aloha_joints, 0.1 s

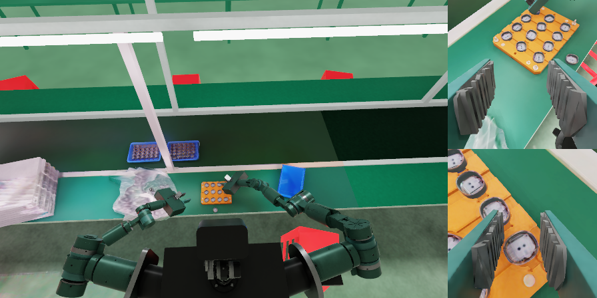R joints -53 94 74 -19 53 23 -60, 568 -29 38, 42 50 -75, 76 -64 0, 28. L joints 73 67 -47 -97 -22 46 -9, 426 193 157, 46 -57 -68, -78 -62 0, 40. Camera -137 1 1440, 56 -2 -82, -5 -100 -1
[1.274, 1.170, -0.819, -1.697, -0.383, 0.809, -0.159, 0.50, -0.928, 1.642, 1.293, -0.335, 0.920, 0.401, -1.054, 0.35]

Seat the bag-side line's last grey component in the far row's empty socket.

[1.269, 1.160, -0.818, -1.695, -0.402, 0.804, -0.150, 0.49, -0.928, 1.642, 1.293, -0.335, 0.920, 0.401, -1.054, 0.54]
